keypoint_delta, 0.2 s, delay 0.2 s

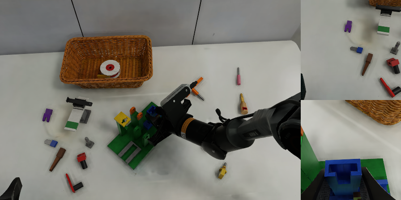R 8 617 327, -66 50 57, 65 0 76, 28. L -296 448 87, -6 55 83, 100 2 7, 100. Camera 684, 0 85 52, 100 0 0

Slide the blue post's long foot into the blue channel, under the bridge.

R502501498489499488508500511 L500500500
